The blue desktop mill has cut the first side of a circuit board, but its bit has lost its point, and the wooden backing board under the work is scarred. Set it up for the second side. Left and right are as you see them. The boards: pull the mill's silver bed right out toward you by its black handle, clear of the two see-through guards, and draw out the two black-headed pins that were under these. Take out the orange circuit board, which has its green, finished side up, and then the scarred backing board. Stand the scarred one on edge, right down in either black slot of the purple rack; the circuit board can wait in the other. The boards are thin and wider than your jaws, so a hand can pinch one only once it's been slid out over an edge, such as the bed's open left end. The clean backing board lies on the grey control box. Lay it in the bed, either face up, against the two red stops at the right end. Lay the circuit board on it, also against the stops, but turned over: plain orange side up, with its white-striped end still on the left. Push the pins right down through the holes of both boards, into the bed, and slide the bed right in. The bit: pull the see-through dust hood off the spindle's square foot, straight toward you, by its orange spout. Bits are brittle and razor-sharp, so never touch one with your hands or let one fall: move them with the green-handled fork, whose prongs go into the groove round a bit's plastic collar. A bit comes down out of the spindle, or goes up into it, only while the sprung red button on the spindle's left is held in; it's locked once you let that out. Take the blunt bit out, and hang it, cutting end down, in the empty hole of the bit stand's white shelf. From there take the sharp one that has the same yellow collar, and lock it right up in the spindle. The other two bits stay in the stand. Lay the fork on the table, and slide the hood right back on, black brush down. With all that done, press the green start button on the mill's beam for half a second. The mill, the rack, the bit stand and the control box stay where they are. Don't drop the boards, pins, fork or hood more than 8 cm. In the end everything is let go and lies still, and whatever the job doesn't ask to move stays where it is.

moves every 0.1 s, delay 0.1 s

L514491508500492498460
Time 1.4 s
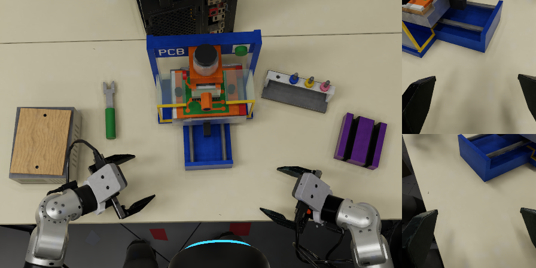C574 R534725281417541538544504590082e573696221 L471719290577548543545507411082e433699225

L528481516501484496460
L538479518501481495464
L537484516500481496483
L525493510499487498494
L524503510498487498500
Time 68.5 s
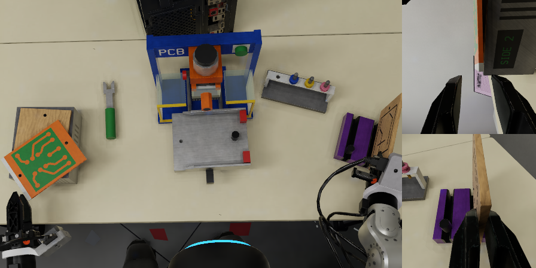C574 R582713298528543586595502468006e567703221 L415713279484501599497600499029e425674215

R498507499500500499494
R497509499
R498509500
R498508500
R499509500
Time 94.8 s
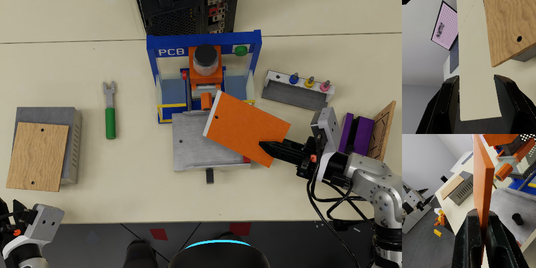C574 R525689295409514539540559570004e576689242 L413705275451529582543590493034e431672201

R501498501 L512515487502502523500
R501498501 L514517487501502523500
R501498501 L518520489500502522500
R501498501 L520520492500502520500
R501498501 L517517494499502515500
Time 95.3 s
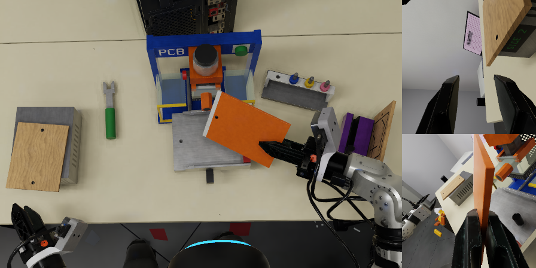C574 R524689295409514539539559570004e576689242 L419710273447506585510599500034e431680204

R501498501 L515514497497501509500
R501498501 L513511500497501504500
L512509502497501502500
L510508501
L509508501
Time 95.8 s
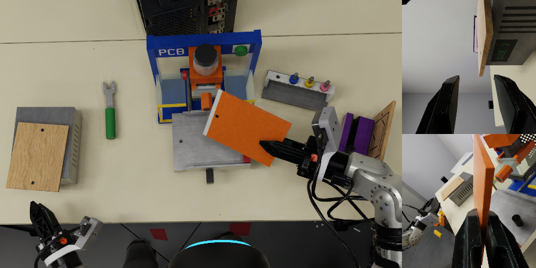C574 R525688295409514539539559570004e576689242 L425713275448500585499600500034e432689207

L509507501
L509507501
L509506501
L507505500
L505504498
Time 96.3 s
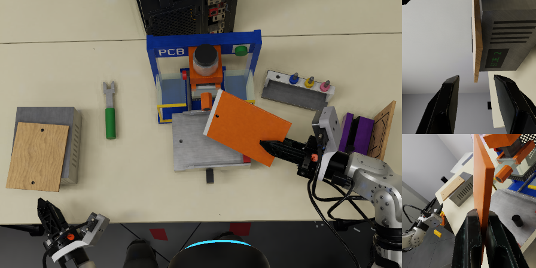C574 R525688295409514539539559571004e576689242 L427715277448501585499600498034e433692209

L504504497
L504503497
L503503497
L503503497
L503502498
L503502498
L503502498
L503502497
L503502497
L503502498
L504502498
L503502498
L503502497
L503502497
L503502498
L504502498
L503502498
L503502497
L503502497
L503502498
L504502498
L504502498
L503502497
L503502497
L503502504
L502501511
L501502515499502499500
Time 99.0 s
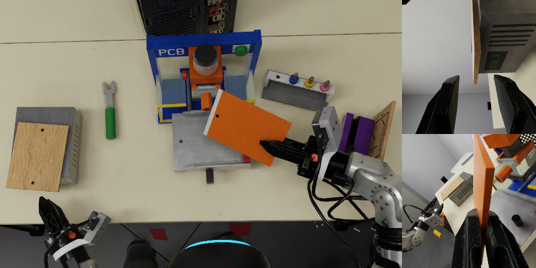C574 R525688295409514540540559571004e576689242 L427715278448501585498600498034e433692211

L501504514497503499500
L501504514498503499500
L501503514498503498500
L501504508
L501504502
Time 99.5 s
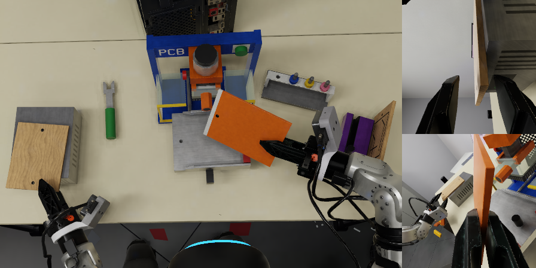C574 R525688295409514540540559571004e576689242 L427714286450502587500600498034e431694216

L501503499499500500466
L502502499499500500466
L502502498499500500480
L503503498499501500494
L503503498499501499494
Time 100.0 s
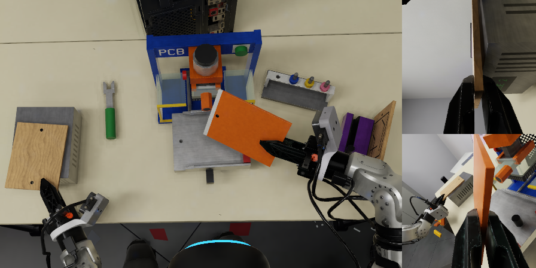C574 R525688295409514540540559571004e576689242 L426715286450502586500600497006e431693217

L503503498499501499494
L503502498
L503502498
L505491498499503500494
L506479498499504500494
L512480497501512500494
L518487498501518499494
L523495498502523498494
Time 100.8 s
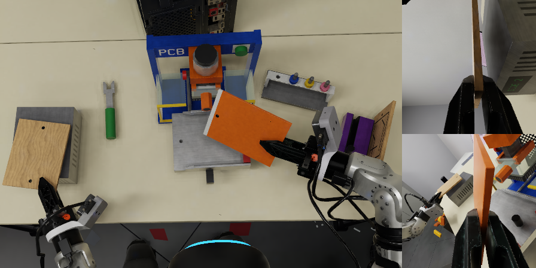C574 R525688295409514540540559571004e576689242 L428710285457504590498600495006e428687216

L525496499503524498494
L524498498502524499494
L523498498502525499494
L523498498501524499494
L523499497501524499494
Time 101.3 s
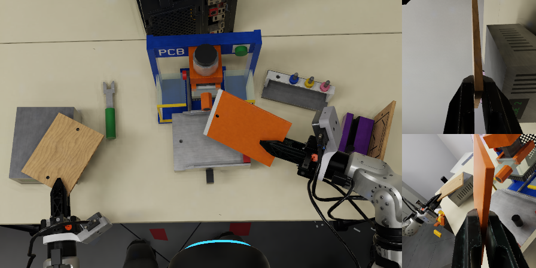C574 R525688295409514540540559571004e576689242 L436708285491502600497600498006e425675216

L524499497501523499494
L523501496500523500494
L524502496499523500494
L525503496498524500494
L528503498498524499494
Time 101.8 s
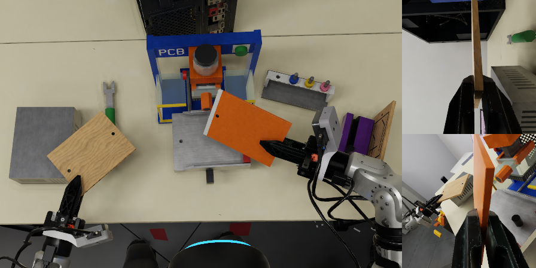C574 R525688295409514540540559571004e576689242 L445706286526499597496600502006e423670221

L530504499497524499494
L534504502497523500494
L538504504497522500494
L526505501497514500494
L525505503497512500494
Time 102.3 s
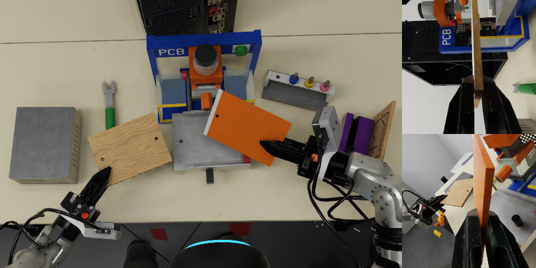C574 R525688295409514540540559571004e576689242 L459705290557498582498600504006e423673226

L529504508497513500494
L535501512498515500494
L533506510497514501494
L529507508497512501494
L525507506497510500494
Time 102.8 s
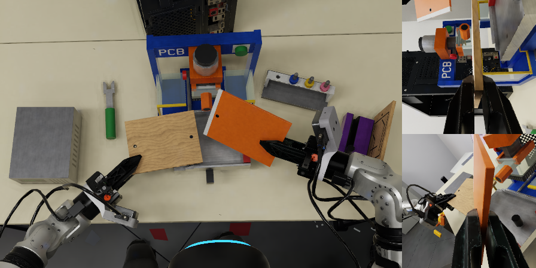C574 R525688295409514540540559571004e576689242 L473704296573498568498600505006e424681232

L520507505497508500494
L513506502497505500494
L509507502498502500494
L508507502
L508506503
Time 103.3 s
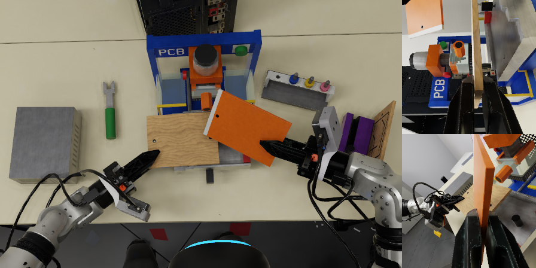C574 R525688295409514540540559571004e576689242 L480706298579500562497600503006e426686236

L506506503
L506506503
L507506503
L507505503
L505504502
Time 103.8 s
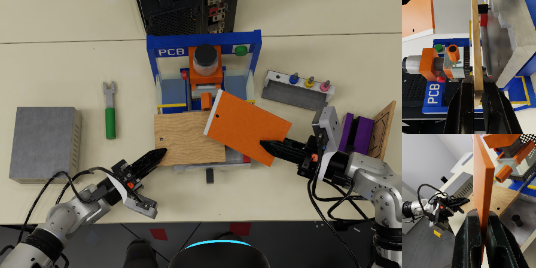C574 R525688295409514540540559571004e576689242 L483709300579500562498600502006e428689238

L503502501
hold
hold
hold
hold
hold
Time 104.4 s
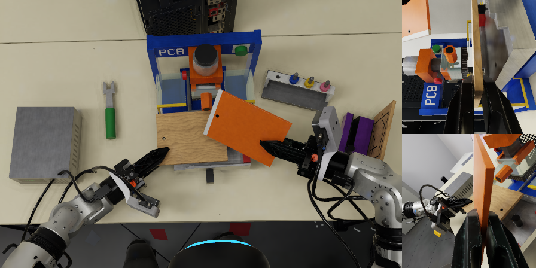C574 R525688295409514540540559571004e576689242 L484710300579501562497600502006e428690239

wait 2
L501502499502500500494
L502505497504498500494
L501509497503499500494
L501511498
L500511499
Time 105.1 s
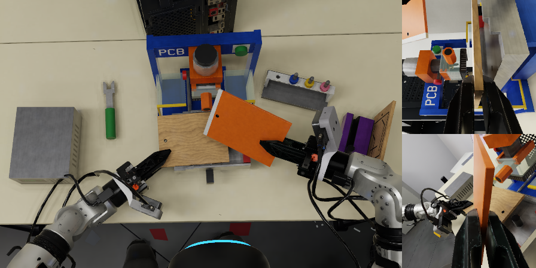C574 R525688295409514540540559571004e576689242 L484711300578498563498600505006e429692238

L500512499
L500508499
L501505498
L501502498
L501502498
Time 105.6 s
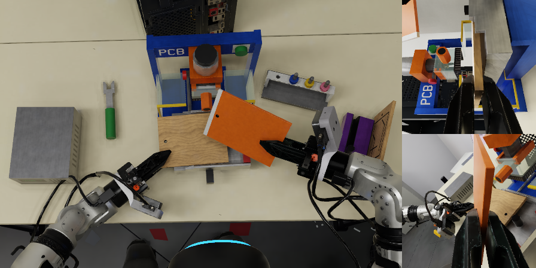C574 R525688295409514540540559571004e576689242 L484714300578497563499600506006e430694239

L501502498500500501524
L501502498500500501524
L501502498500500501518
L501502498
L501502498
L501502498
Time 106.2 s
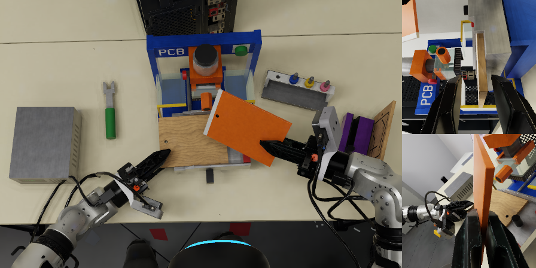C574 R525688295409514540540559571004e576689242 L484714300577498563498600506029e430693239

L501502497
L501502497
L501502498
R494502498495494502496 L496502486
R487504495491488504496 L491501473
R483507493488484505496 L489498464
R483511491486483505496 L491494465
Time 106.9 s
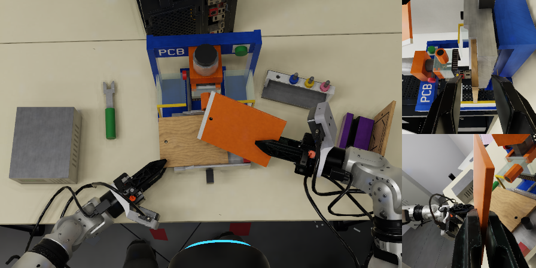C574 R522687294406512531531563571004e575688246 L482716294577499564497600504029e428691235

R483511492486484505496 L496483468508500498500
R484510492486484505496 L501473471513498498505
R489508494490489503496 L504475480512498498500
R488508494490488503496 L505475492515497499500
R485508492488486504496 L505476500517496499500
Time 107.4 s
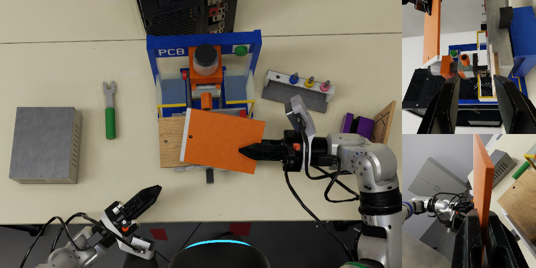C574 R516689291401508507511576564004e572687254 L480708282575490565500599516033e426686226

R489506495491489503496 L505477504519495498500
R496506497494495501496 L505478506519495498500
R499503498 L505481507518495499500
R499500498 L504485507516496499500
R498500498 L503488506513497500500
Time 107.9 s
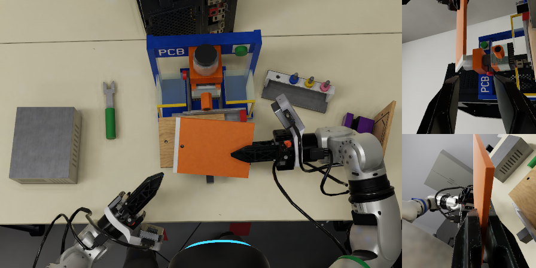C574 R514690290400506496502582558004e569686258 L482698285569468565501590543033e428690225

R498500499 L501495503507498501500
R498500499 L501497502505498501500
L502496502505498500500
L502495503507498500500
L502495502507498500500
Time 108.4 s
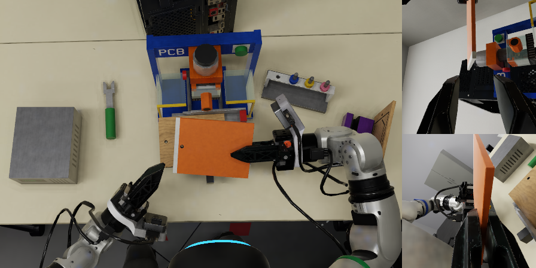C574 R514690290400505496502582557004e569686258 L483695287566460563499584554033e429694227

L502495502506498500500
L502496502505498500500
L501498501503499500500
hold
L501501498
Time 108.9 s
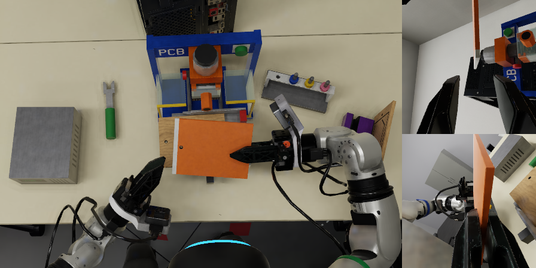C574 R514691290400505496502582557004e569686258 L483692289564454562499580561033e431696228

L501501498
L502501498
L502501498
L501501498
L501501498
L501501498
L502501498
L501501498
L501501498
L501501498
L501501498
L501502498
L501501499
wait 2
L508499500
L514498501
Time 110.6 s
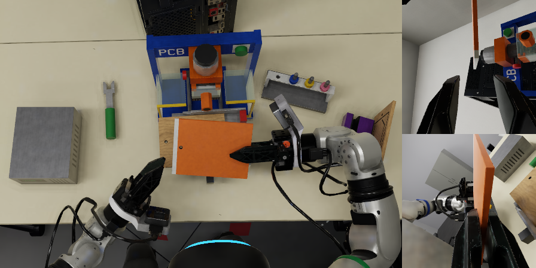C574 R514690290400505495502582557004e569686258 L483693289564454562498579561033e431696228

L516497501
L511499501
L509499501
L509499501
L509498500
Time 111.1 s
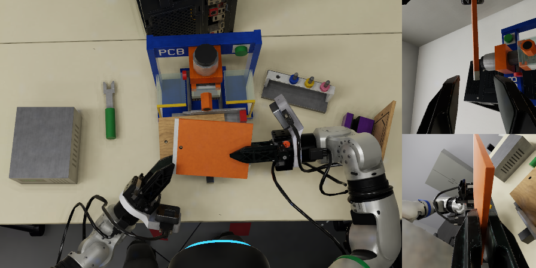C574 R514690290400505495502582557004e569686258 L488692290564454562498579561033e433699229

L509498500
L510498500
L510498501
L506498500
L503499499
